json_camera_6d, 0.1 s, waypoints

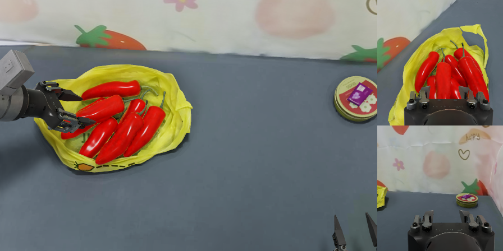R 286 165 810, -7 -78 62, 100 -7 3, 53. L -209 -30 935, 48 7 87, 52 78 -34, 59. Camera 934, 0 -40 -92
{"right": {"position": [0.286, 0.165, 0.810], "rotation": [-0.018, -0.622, -0.783, 0.997, -0.069, 0.031], "gripper": 0.053}, "left": {"position": [-0.209, -0.030, 0.935], "rotation": [0.708, -0.617, -0.344, 0.517, 0.784, -0.344], "gripper": 0.059}}

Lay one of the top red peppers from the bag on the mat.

{"right": {"position": [0.283, 0.168, 0.805], "rotation": [-0.024, -0.622, -0.783, 0.997, -0.076, 0.030], "gripper": 0.054}, "left": {"position": [-0.209, -0.030, 0.934], "rotation": [0.703, -0.618, -0.352, 0.513, 0.783, -0.350], "gripper": 0.059}}
